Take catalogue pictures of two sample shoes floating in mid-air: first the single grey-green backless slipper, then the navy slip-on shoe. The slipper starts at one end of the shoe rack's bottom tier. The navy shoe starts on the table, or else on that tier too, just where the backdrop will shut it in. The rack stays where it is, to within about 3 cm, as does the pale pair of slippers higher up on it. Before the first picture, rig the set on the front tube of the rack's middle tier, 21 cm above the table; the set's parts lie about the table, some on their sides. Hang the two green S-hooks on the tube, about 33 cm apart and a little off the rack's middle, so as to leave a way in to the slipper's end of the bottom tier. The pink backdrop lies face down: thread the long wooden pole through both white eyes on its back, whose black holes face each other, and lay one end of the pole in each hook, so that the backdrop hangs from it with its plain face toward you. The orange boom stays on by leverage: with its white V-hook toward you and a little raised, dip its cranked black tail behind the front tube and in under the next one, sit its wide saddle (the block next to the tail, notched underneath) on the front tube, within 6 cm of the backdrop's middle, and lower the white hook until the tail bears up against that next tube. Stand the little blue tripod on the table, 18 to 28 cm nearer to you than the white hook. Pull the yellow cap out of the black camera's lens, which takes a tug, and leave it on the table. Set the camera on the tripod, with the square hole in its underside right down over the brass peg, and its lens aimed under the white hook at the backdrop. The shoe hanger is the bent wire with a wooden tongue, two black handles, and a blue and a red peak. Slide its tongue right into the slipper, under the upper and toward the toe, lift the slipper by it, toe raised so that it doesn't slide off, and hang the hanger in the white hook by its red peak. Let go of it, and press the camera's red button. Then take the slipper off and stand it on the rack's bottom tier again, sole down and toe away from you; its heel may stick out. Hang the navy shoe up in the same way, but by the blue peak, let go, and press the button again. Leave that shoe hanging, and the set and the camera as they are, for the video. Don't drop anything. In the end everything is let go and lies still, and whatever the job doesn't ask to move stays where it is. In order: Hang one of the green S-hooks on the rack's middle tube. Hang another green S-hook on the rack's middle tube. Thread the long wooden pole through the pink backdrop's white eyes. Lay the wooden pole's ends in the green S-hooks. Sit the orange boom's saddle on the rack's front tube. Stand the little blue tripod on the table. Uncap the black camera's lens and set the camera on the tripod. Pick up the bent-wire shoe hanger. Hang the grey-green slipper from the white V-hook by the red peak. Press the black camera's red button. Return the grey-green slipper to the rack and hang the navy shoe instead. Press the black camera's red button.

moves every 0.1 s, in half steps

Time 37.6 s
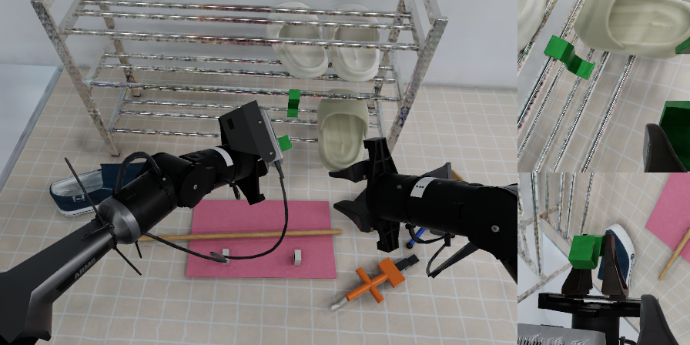C554 R527618327447566554523572434040 L500635361550557565538554425022

R517554526526444437500 L365510616476430464490
R515564531523440435500 L358510607478432464490
R517568532523438435500 L353510600480432462490
R517568532522434437500 L348510590484432461490
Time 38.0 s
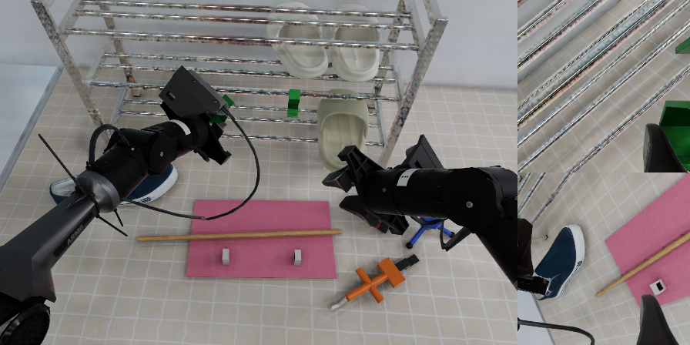C554 R528627332453574547564566460040 L476637379534557575574533442022

R519566532522432439500 L344512582486432461490
R521566530520430442500 L342510571488436463490
R521568528518430442500 L342508565492438465490
R523568524518428444500 L360506549495446468490
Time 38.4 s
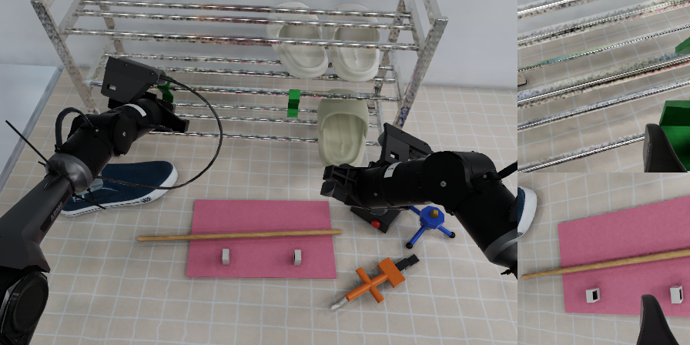C554 R530637337459582540589545498040 L450639391516557581595512473022

R523568524517426446500 L379506537495452472490
R524568522515424448500 L414504523498466480490
R524568522513424450500 L441504514499478488490
R526570519511422453500 L469504507499490494490
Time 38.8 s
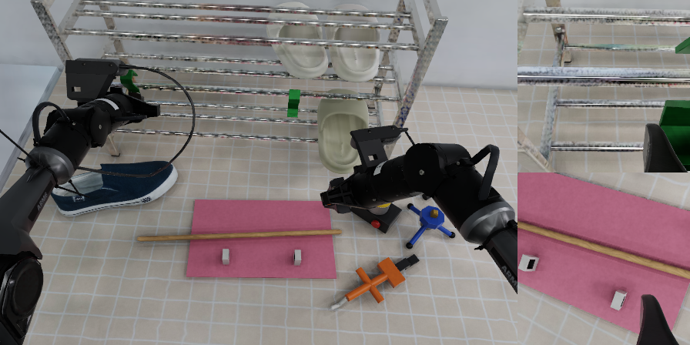C554 R532647340466588532590520540040 L436640395507557582600500492022

R528570517509422455500 L484500504
R528570515508420457500 L492498503
R530570515508418459500 L496498502
R529570513506418461500 L496498502
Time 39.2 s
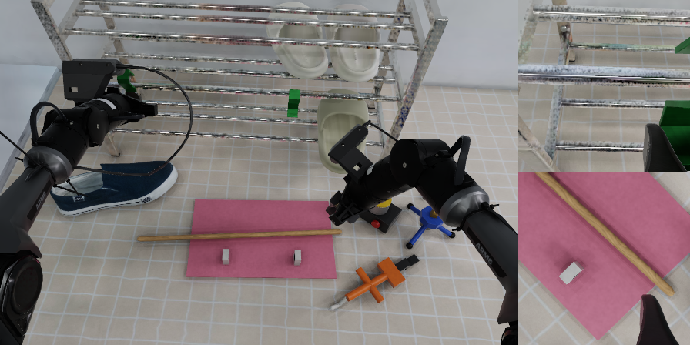C554 R535656343472593525569501572040 L435640395506557582600500493022

R531570511504416463500 L496498502
R531568507502418466500
R531566505501420468500
R528558501497430474500
